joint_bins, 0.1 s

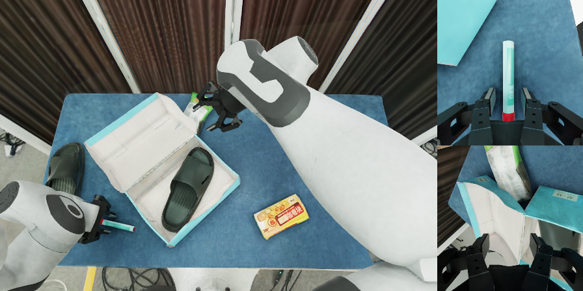R joints 12 28 5 -102 49 124 -24, 598 68 195, -12 65 -75, -60 -65 -47, 55. L joints 19 9 -2 -161 -39 159 108, 306 340 20, -4 -25 -97, -99 13 0, 36. Camera 256 -8 868, 36 4 -93, 9 -100 -1

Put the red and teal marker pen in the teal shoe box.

128 128 128 128 128 128 128 154 128 129 128 128 128 128 129 97
